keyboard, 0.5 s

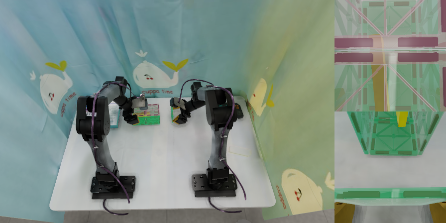R 23 890 555, -79 60 -7, -9 1 100, 74. L -170 867 543, 43 90 0, 7 -3 -100, 86. Camera 925, -1 84 54, 100 1 0

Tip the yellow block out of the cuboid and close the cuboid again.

R> x5 L> f1 x5
